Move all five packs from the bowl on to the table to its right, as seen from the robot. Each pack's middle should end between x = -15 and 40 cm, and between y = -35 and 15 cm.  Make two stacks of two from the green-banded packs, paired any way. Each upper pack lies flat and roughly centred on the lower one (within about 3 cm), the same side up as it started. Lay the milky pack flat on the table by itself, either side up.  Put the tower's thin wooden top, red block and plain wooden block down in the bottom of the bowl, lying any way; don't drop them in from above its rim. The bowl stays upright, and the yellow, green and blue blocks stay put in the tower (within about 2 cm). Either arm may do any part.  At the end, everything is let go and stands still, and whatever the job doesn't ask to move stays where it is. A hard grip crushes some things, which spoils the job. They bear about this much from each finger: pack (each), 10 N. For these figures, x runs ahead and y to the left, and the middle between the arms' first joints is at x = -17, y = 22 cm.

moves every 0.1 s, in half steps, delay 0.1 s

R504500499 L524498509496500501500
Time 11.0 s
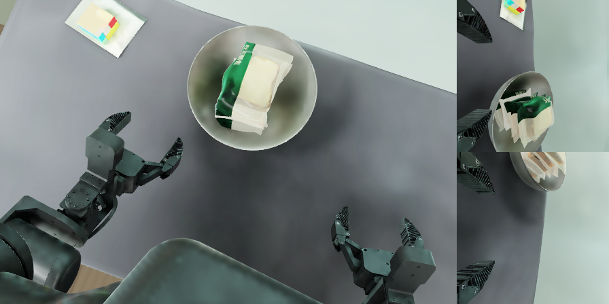C582 R568696252516560578598498481106e541621126 L462694294539557572589499454105e404625177

R509500497 L546496518491498505500
R521500493e538490494 L563486529491498505500e503564560
R528500488e548486492 L567484530491498503500e506570574
R537502485 L567484530489500506500
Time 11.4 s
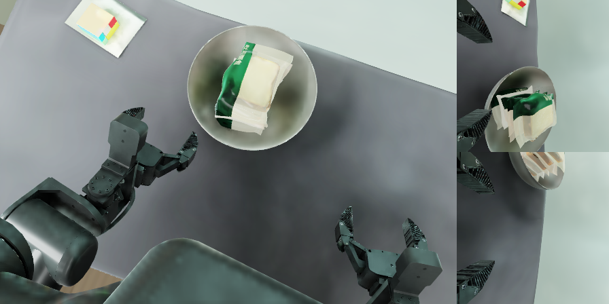C582 R570696251516560578598499480106e544620125 L470694297534564569590499456105e406634185

R541502484 L567484530487498506500
R547502482 L568482532487496504500
R551502481e530484494 L568482532487496504500e588566591
R552502480e532484495 L566482533487498504500e593554593
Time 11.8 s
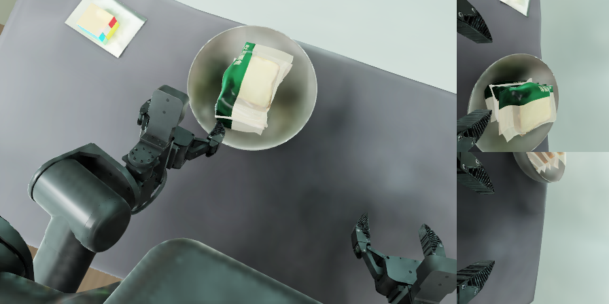C582 R578696248516560578598499481106e549618124 L482693301529574561591500458105e420648199

R552502480 L563486536487498506500
R549500481 L565486531487498504500
R547500484 L556490536487498506500
R528500490 L530496528493498504500e514508578
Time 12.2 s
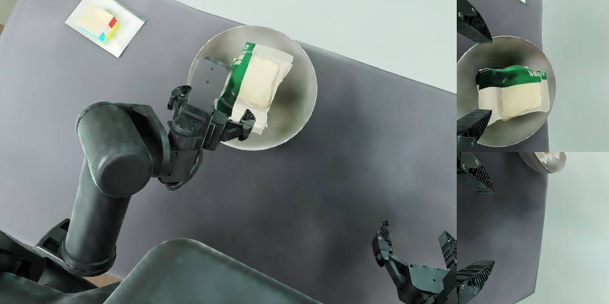C582 R588696245516560578598499481106e553616123 L495691305524581554591499459105e434656218

R521500493 L531496523494498502495e514502561
R517500494 L533498516495498504495
R520500491 L539496516494500502500
R513500494 L527496510e504498537
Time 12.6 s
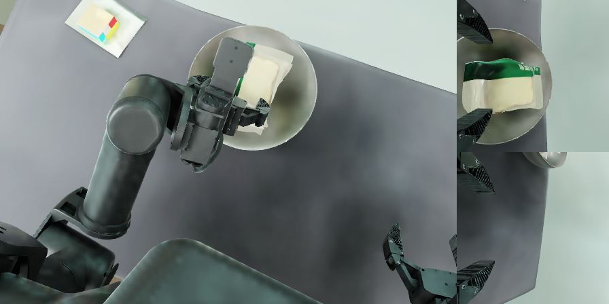C582 R592696244516560578598499481106e554615123 L501690309521584550592500461102e439657230

R508500497 L518498511
R506500498 L515500508
R506500498 L517498507
R504500499 L517498507e484496535
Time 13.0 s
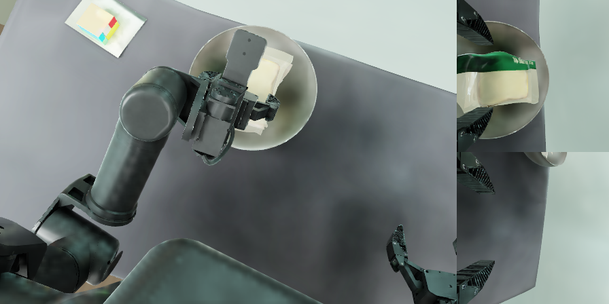C582 R594696243516561578598498481106e554615123 L505690311521584549592500461100e440657236

R504500499 L515498508498500501500e476496540
R504500499 L511500507
R504500499 L515498506
L510498503e482494527
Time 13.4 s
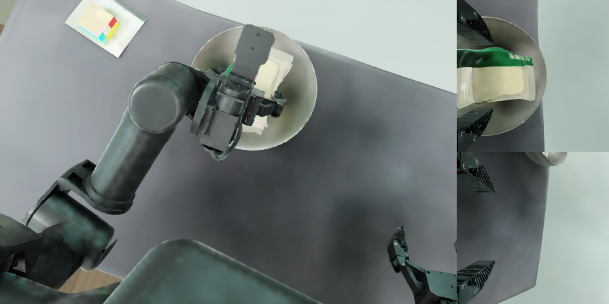C582 R594696243516561578598498481106e554615123 L508690312521585549592500461100e438656241

L505498503e479496524
hold
hold
hold
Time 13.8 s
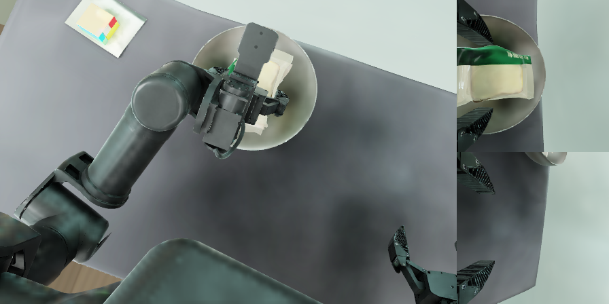C582 R594696243516560578598498481106e555615123 L509689313521585548592500461100e435656244

hold
L503516508501498502495
L504530513501498502495
L506536517500500500495e472492529
L506536519500500500495e470490536
L505534520501500502495
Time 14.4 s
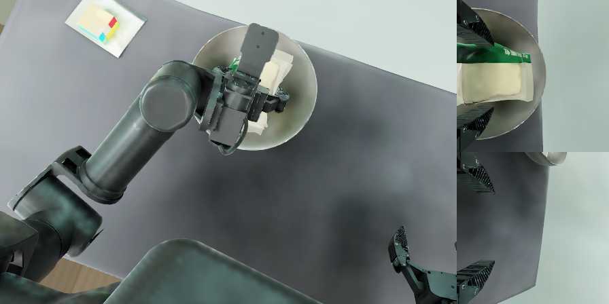C582 R594696243516560578598498481106e555615123 L510695316521585549592500462095e433655247

L507530515500502500495
L503518509500500500495
L499506504501500502495
L502500499500500500495e492496513
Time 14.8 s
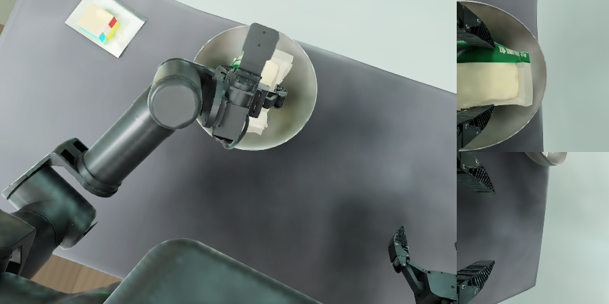C582 R594696243516560578598498481106e555615123 L511700318520585549592500462090e431654250

L502498499500500500495e492496513
L498500501501500502495
L500500500500500500495
L500500500500500500495
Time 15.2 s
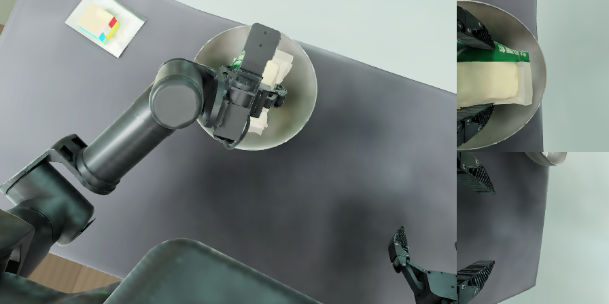C582 R594696243516560578598498481106e555615123 L511700318520585549592500462084e430654251

L500502500498500501495
L500502500498500501495
L500500500500500500495
L500498500500500500495
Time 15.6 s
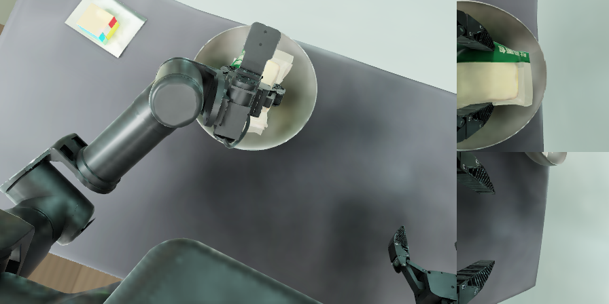C582 R594696243516560578598498481106e555615123 L511700319520585549592500462079e430653251

L500498500500500500495
L500500500500500500495
hold
L500474500500500500508
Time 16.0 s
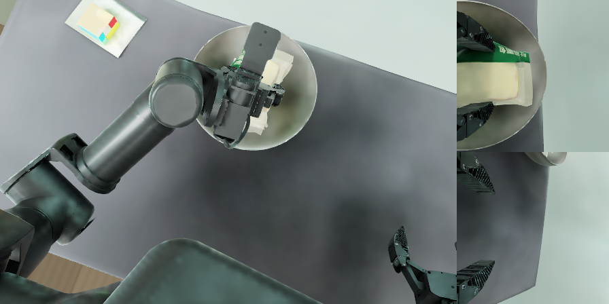C582 R594696243516560578598498481106e555615123 L511700318520585549592500462077e430653252

L500450500
L504460505
L504486505
hold
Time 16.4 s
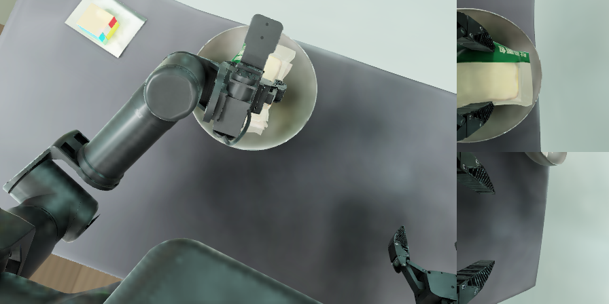C582 R594696243516560578598498481106e555615123 L511694318520585549592500462077e432653252

Le494498506
Le494498506
hold
hold
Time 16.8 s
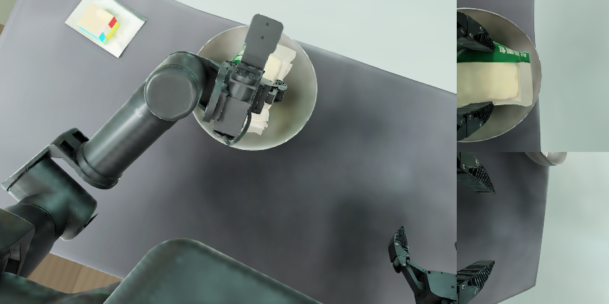C582 R594696243516560578598498481106e555615123 L511694318520585549592500461077e431653253

hold
L514502480500510500500
L531504460500522500500
L540504449500530500500
L540502449500534500500
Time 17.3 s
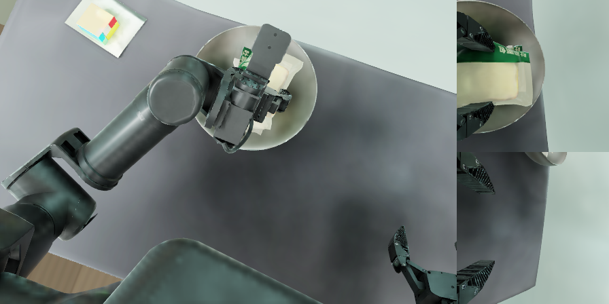C582 R594696243516560578598498481106e555615123 L515695313525585546588500452077e431653254

L538502449502536499500e481486530
L536502452502536499500e479482539
L534502457500536500500
L532500457500536500500
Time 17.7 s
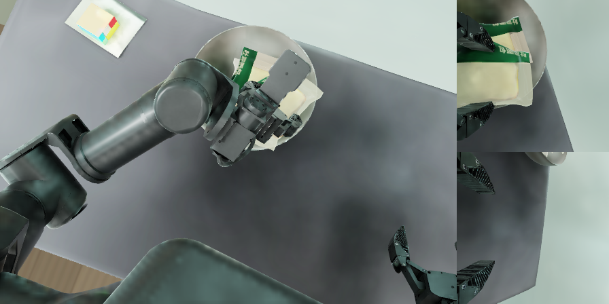C582 R594696243516560578598498481106e555615123 L523695303536585538573500432077e428650259

L529502461502536499500
L529502461502536499500
L529502461501536502500e498472551
L531502460501536502500e500466555
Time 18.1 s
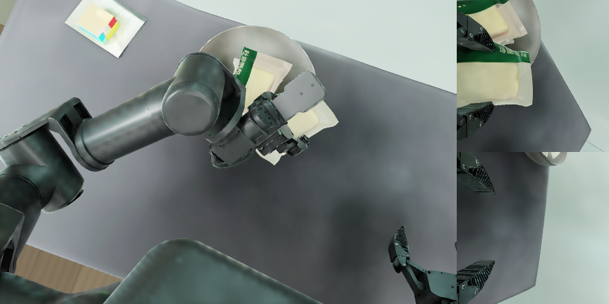C582 R594696243516560578598498481106e555615123 L530696294545585527552499415077e428647265

L528504465503536501500
L530504463502536499500
L528504459500536500500
L530504456501536502500
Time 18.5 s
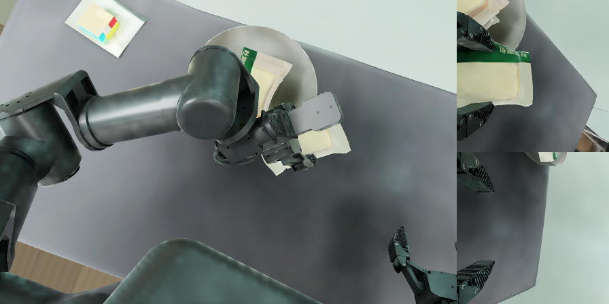C582 R594696243516560578598498481106e555615123 L537697285551585514528499404077e430641274

L533506453503536501500
L538506449502536499500e531466540
L537510447500530500500e534470533
L536514452503526501500
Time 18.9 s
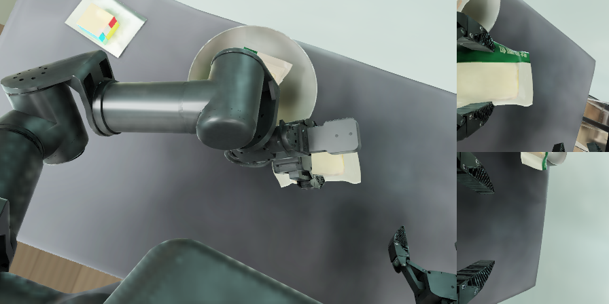C582 R594696243516560578598498481106e555615123 L544698275553585501503499400077e435636281

L533530453501518502500
L530542458500510500500
L516556471
L506566479
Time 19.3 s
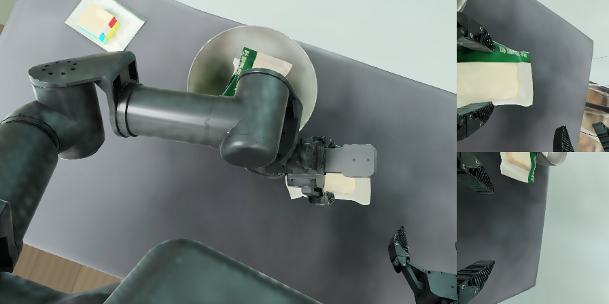C582 R594696243516560578598498481106e555615123 L551704267553584496492501400077e442636282

L500572487
L500570487
L499570490
L497570492
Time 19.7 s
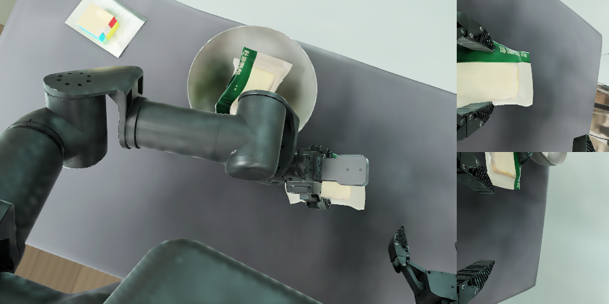C582 R594696243516560578598498481106e555615123 L552718266553584496492501400077e443638279

L496544493
L496538493
L503538495
L497542492
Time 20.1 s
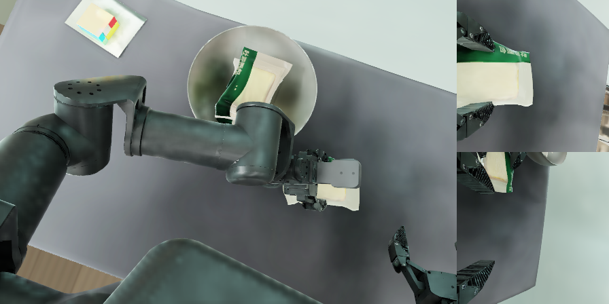C582 R594696243516560578598498481106e555615123 L552727265553585496492501400077e445640277

L498528494
L499522496
L499522496
L498522494
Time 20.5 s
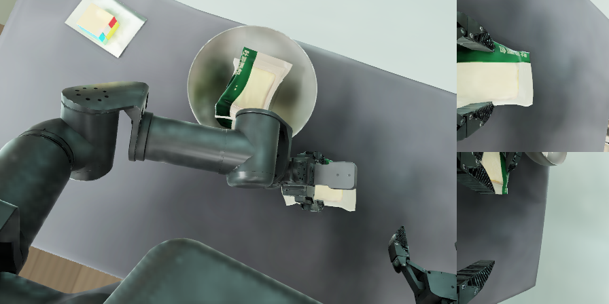C582 R594696243516560578598498481106e555615123 L552733265553585496492500400077e446641275

L498518494
L499516496
L499516496
L499516496
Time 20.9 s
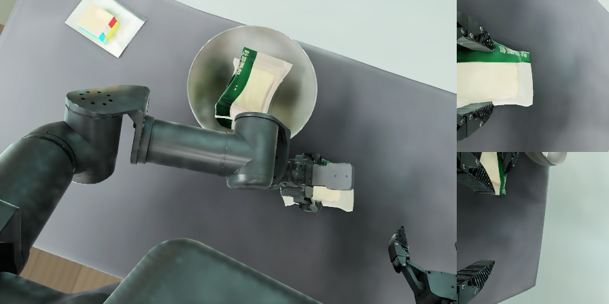C582 R594696243516560578598498481106e555615123 L552736265553585496492500400077e447642274

L501512496
L499506496500500500523e499508490
L499502496500500500523
L500500494498500501518
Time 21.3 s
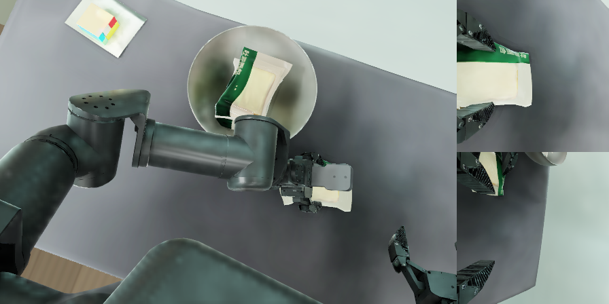C582 R594696243516560578598498481106e555615123 L552738265553585497492501400087e447643272

L499500496498500501508
hold
hold
hold
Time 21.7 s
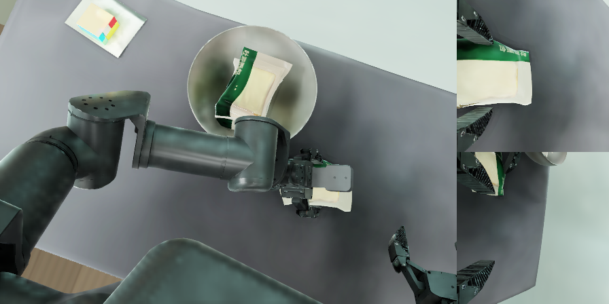C582 R594696243516560578598498481106e555615123 L552738264553585496492500400100e447643272

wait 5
L498462501
L498422501
L501394515501496497500
L493386523501492497500
L477392537502482499500
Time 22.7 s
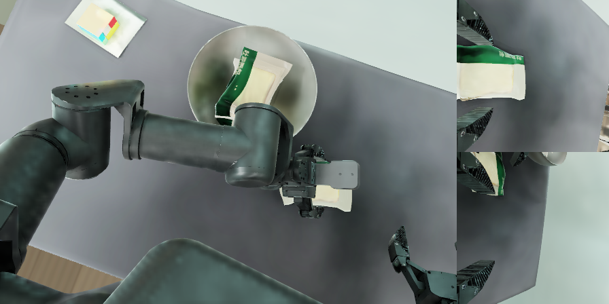C582 R594696243516560578598498481106e555615123 L550723265552585496494499400100e443641275

L470398548502472499500e466512486
L465426548500466500500e469524470
L466448543497464499500
L464472542498464501500
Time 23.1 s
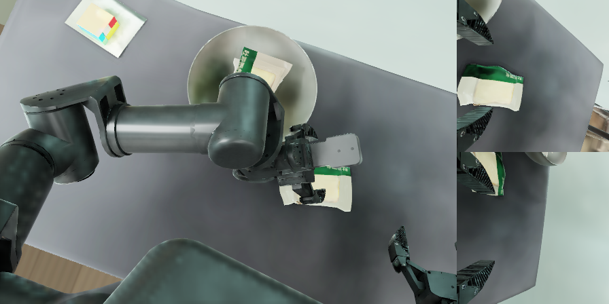C582 R594696243516560578598498481106e555615123 L544705274551586508515501401100e437643273

L465484541498464501500
L467492534496464501500
L469494534498462501500e483510480
L469496532499462503500e481506487
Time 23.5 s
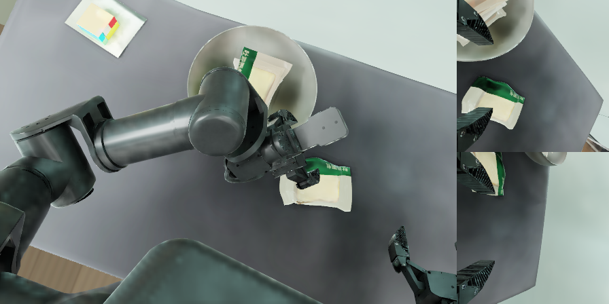C582 R594696243516560578598498481106e555615123 L536701283546586521541500409100e433648266

L464500537499464504500
L467498534496464501500
L467496534496464501500
L466496537498464501500
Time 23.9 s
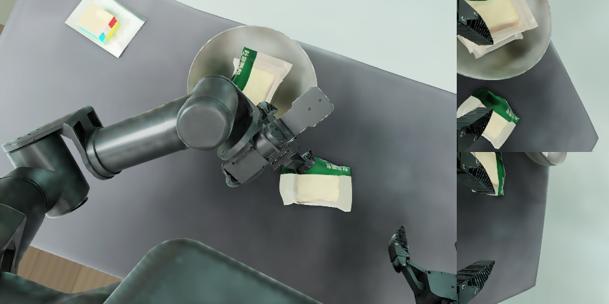C582 R594696243516560578598498481106e555615123 L529700291537587532564501423100e430649262

L466496537498464501500
L463496540496464501500
L462494543498464501500
L460494543498470501500
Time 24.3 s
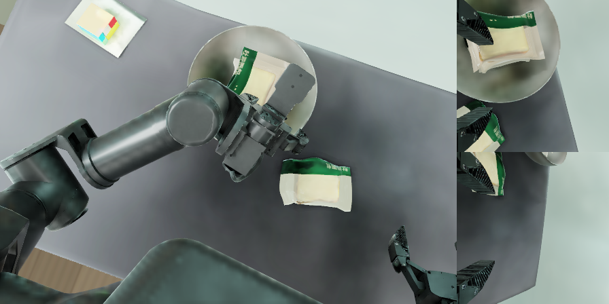C582 R594696243516560578598498481106e555615123 L521699299527588539582501443100e429651257

L467496534497480499500e483496506
L473496532500484500500e483492512
L482496521501490502500
L490496514
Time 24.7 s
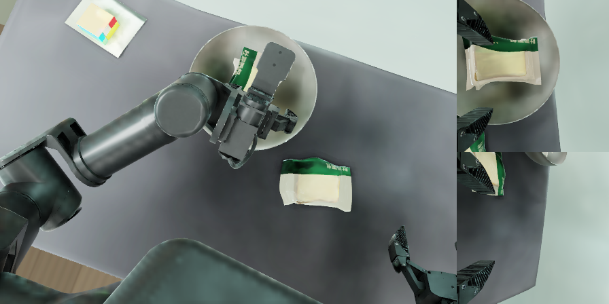C582 R594696243516560578598498481106e555615123 L515698306521588542589500455100e426651257

L487498517
L485498518
L488498515500498500500
L491498511
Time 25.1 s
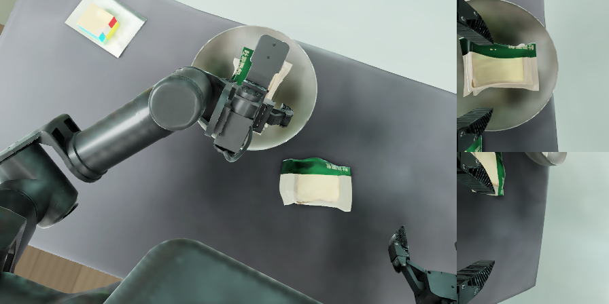C582 R594696243516560578598498481106e555615123 L512698309520588542590500456100e425650258

L491498511
L489498512500498500500
L491498511
L497500505e491494511
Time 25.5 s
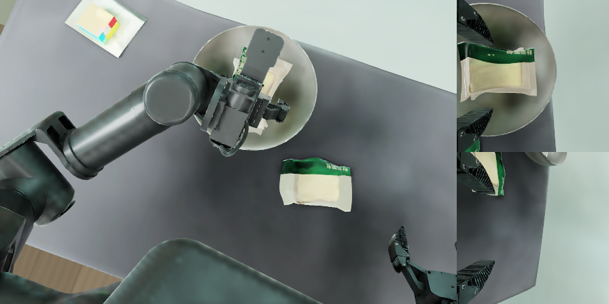C582 R594696243516560578598498481106e555615123 L511697311520588542590500457100e424650259

Le493494511
hold
hold
hold
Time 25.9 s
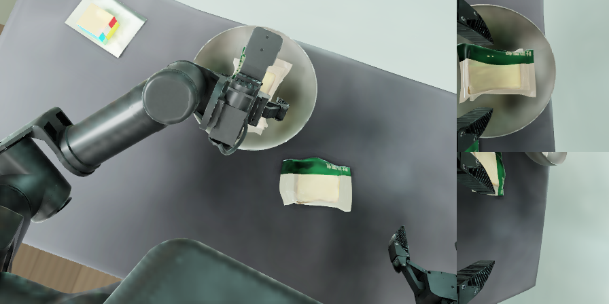C582 R594696243516560578598498481106e555615123 L510697311520588542591500458100e423649260

hold
L502516506500498500495
L504530511500496500495
L504538513501498502495
L507538515501500502495
L508536516500500500495
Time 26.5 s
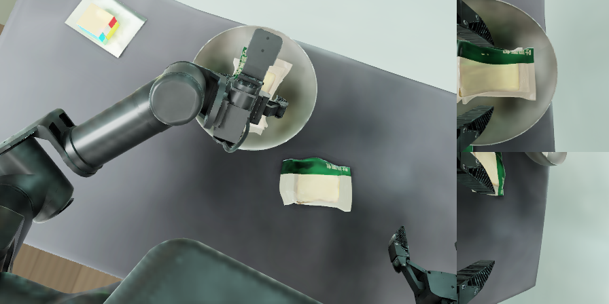C582 R594696243516560578598498481106e555615123 L511703314519588543591500459095e424649260

L507532515500500500495
L503518508500498500495
L503504501500500500495
L502500499500500500495
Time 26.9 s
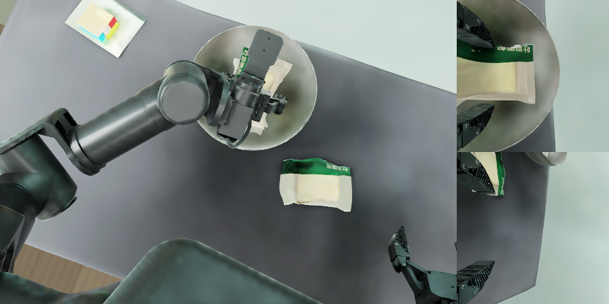C582 R594696243516560578598498481106e555615123 L512708316519588543591500459090e425649261

L500500500500500500495
L500500500500500500495
L500500500500500500495
L500500500500500500495
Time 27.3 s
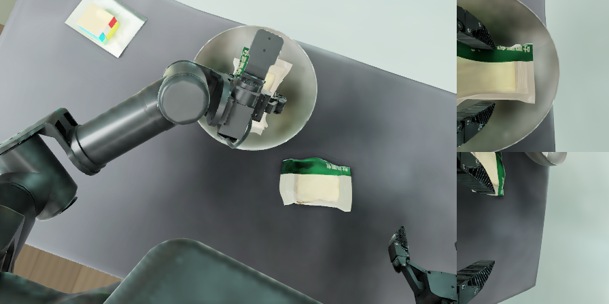C582 R594696243516560578598498481106e555615123 L512708316519588543591500459084e425649261

L500500500500500500495
L500500500500500500495
L500500500500500500495
L500500500500500500495
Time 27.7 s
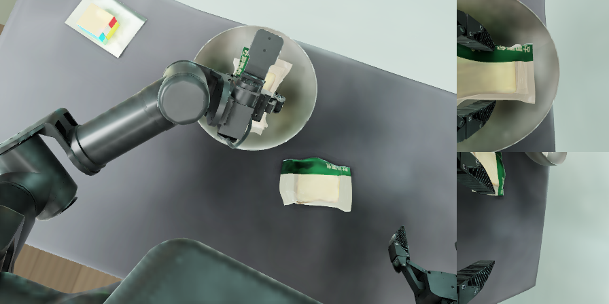C582 R594696243516560578598498481106e555615123 L512708316519588543591500459079e425649261

L500500500500500500495
hold
hold
L500482500500500500508
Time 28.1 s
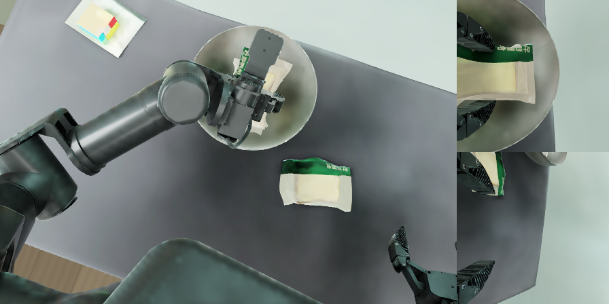C582 R594696243516560578598498481106e555615123 L512708316519588543591500459077e425649261

L500466500
L501444504
L502434506
L506456504
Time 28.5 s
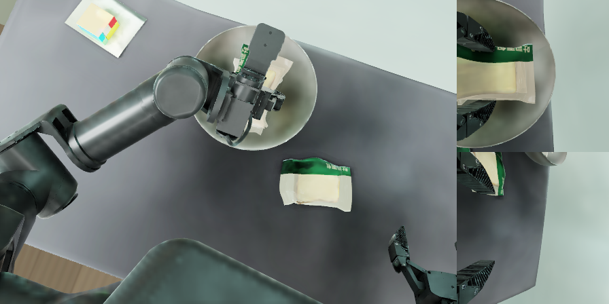C582 R594696243516560578598498481106e555615123 L512701315518589542591500459077e425649262

L506484504
hold
hold
L516500480500512500500
L534500457500524500500
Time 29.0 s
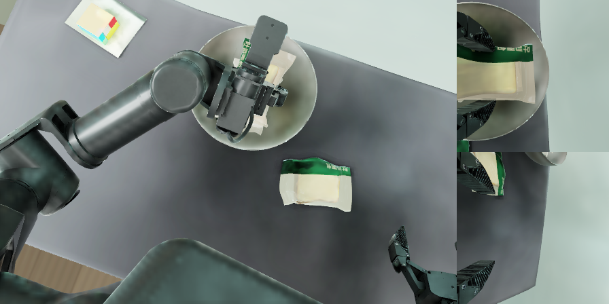C582 R594696243516560578598498481106e555615123 L513698316520588543591500458077e426648263

L543500447500532500500
L545498447500536500500
L541498452500538500500
L538498456500538500500
